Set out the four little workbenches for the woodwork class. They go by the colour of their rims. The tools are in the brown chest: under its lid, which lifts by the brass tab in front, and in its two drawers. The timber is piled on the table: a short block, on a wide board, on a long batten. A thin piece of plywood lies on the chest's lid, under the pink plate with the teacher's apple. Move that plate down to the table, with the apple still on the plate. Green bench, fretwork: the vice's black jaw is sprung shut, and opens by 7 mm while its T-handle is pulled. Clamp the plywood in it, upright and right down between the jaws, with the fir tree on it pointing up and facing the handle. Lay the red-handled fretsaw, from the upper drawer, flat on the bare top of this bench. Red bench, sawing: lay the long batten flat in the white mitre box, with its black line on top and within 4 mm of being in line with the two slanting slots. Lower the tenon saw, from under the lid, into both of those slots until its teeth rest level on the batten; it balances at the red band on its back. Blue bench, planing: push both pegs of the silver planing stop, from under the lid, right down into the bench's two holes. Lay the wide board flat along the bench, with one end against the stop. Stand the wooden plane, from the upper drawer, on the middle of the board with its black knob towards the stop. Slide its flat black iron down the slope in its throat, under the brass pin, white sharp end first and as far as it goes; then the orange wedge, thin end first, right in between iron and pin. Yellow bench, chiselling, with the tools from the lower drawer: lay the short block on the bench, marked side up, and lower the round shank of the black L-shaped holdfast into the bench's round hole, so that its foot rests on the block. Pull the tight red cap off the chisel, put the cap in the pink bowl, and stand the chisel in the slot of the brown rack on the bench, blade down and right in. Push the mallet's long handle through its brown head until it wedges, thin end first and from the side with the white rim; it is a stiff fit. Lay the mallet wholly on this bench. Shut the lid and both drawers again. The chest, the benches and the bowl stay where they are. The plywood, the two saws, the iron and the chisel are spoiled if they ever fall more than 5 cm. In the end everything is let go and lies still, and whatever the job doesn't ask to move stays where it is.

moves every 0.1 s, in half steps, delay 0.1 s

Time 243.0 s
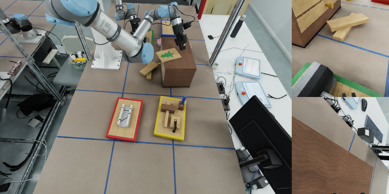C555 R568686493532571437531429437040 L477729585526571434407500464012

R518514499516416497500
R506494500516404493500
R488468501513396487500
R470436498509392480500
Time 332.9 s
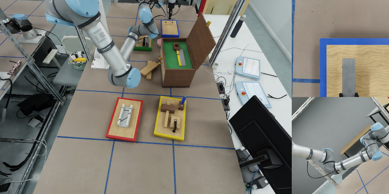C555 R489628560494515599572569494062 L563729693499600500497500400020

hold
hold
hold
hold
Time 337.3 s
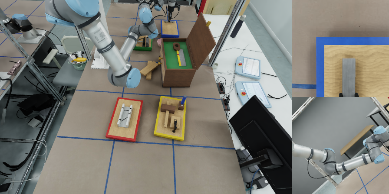C555 R489628560494515599572569494062 L563738694500600501497501400020

L500506500
L500508500
L500508500
L500506500
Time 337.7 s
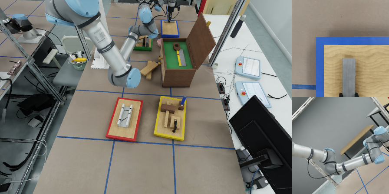C555 R489628560494515599572569494062 L563738694500600501497501400020

L500506500
L500504500
hold
hold
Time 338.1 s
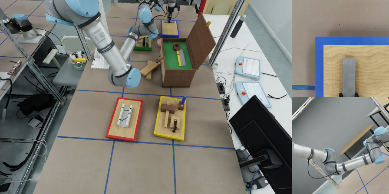C555 R489628560494515599572569494062 L563739694500600501497501400020

hold
L500502500500500500520
L498502500500500500520
L498502500500500500520
L498502500500500500520
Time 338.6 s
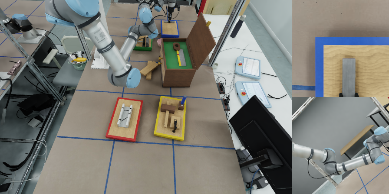C555 R489628560494515599572569494062 L563739694500600501497501400022

L500500500500500500515
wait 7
L500490500
L500482500
L500470500
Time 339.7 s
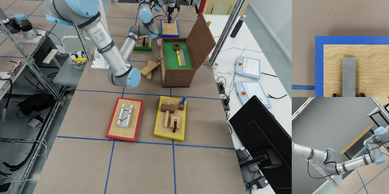C555 R489628560494515599572569494062 L563739694500600501497501400040

L500462500
L500468500
L500466500
L500466500
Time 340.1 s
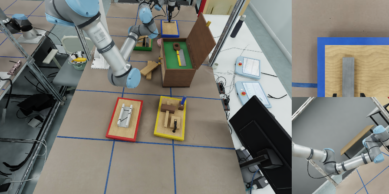C555 R489628560494515599572569494062 L563736694500600501497501400040

L500474500
L500482500
L498490500500500500540
L498494500500500500540
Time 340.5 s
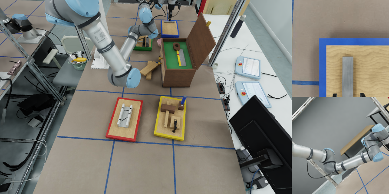C555 R489628560494515599572569494062 L563733694500600501497501400040

L498496500500500500540
L500498500500500500540
L500500500500500500534
L500500500500500500518
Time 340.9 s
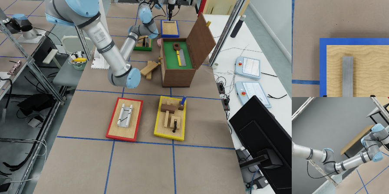C555 R489628560494515599572569494062 L563732694500600501497501400075

L500500498500500500508
L500500498500500500508
hold
hold
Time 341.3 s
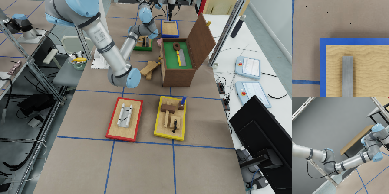C555 R489628560494515599572569494062 L563732694500600501497501400087

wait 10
R502506498498500498500
R508518494496502494500
R519540485489504491500
R531568472483506485500
R544596456475508479500
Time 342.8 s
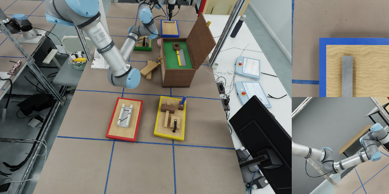C555 R490630559494517598574567492062 L563732693500600501498501400087

R555622439466508472500
R566648418460508466500
R571670400452506462500
R572688378446504461500
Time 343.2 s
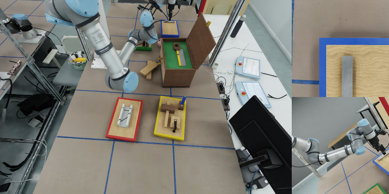C555 R496644553500530595580558482062 L563732693500600501498501400087

R571704356440500459500
R554658381452500468500
R551664365450496469500
R546670345446492471500
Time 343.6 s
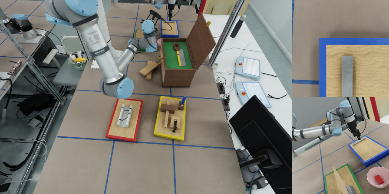C555 R504666539507550586587539470062 L563732693500600501498501400087

R542688316438488469500
R532650348451488477500
R525654328447484477500
R516654311443480481500
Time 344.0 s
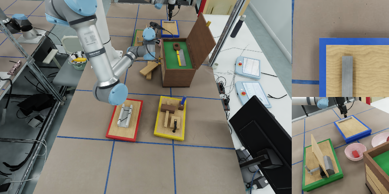C555 R509687520511567573592521467062 L563732693500600501497501400087

R509662285439476481500
R503628326451480487500
R494624312449478489500
R486618306450476493500
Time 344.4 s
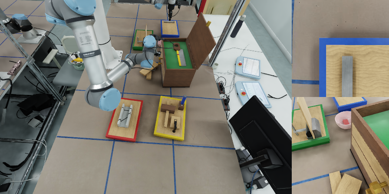C555 R510705498511581557596507472062 L563732693500600501497501400087

R479618291448474495500
R471614283448472499500
R465602290452472501500
R462586308456474504500
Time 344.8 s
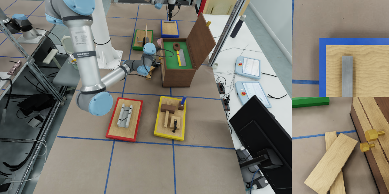C555 R507720474508591540598500482062 L563732693500600501497501400087

R463568334464476506500
R469552363470480506500
R475536401480486505500
R485520437488492503500
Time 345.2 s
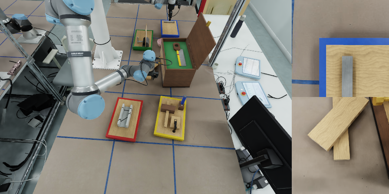C555 R503729454503597525600499492062 L563732693500600501497501400087

R492510462492496500500
R497504480
R499500490
R502500494
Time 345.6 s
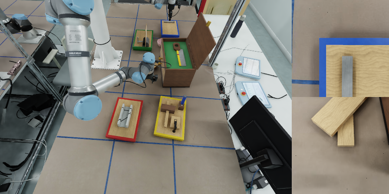C555 R501731448501598521600500494062 L563732693500600501497501400087

hold
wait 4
L502500494
L506500470502496500500
L510498433506490500500
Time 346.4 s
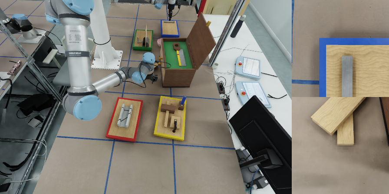C555 R501731447501598520600500494062 L563732693500600501497501400087

L514496387510484499500
L514492339516478499500
L507486293520472497500
L495480252522466495500
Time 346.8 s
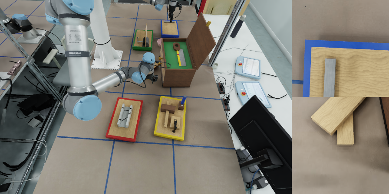C555 R501731447501598520600500494062 L565731682500600505503505400087

L491482298518472495500
L474476275518468491500
L455466254519466489500
L459472300515472489500
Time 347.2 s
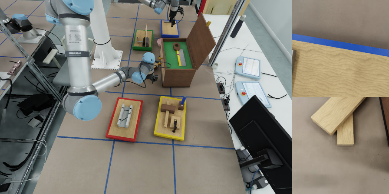C555 R501731447501598521600500495062 L564729655501599513516513402087

L440460271515468487500
L417448252515466483500
L427456300513472485500
L404442279513468481500
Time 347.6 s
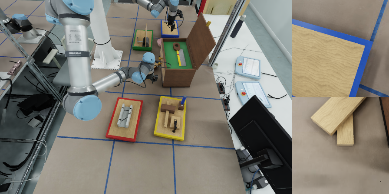C555 R501731447502598521600500494062 L558724628504598521530519406087

L382428270511466477500
L400440317507474482500
L382424308507470478500
L366414311505470476500
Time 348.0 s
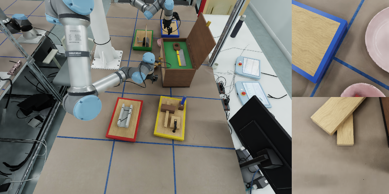C555 R501731447501598521600500494062 L546717602509596526543520412087

L350400308503466472500
L378418350501474476500
L375412362499474476500
L377412378497474476500
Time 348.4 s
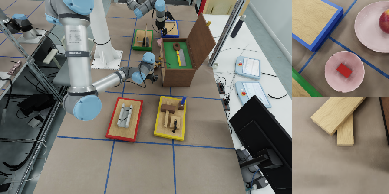C555 R501731447501598521600500494062 L531707580515594529556516419087

L378410386495474476500
L387412400495476478500
L404424421495480482500
L427442444495486486500
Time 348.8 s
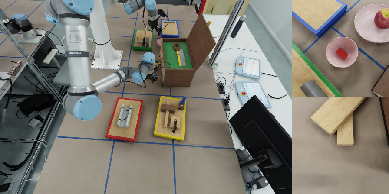C555 R501731447501598521600500494062 L517696566521593530565509425087

L452462464496490492500
L471478480498494494500
L485488489
L492494494
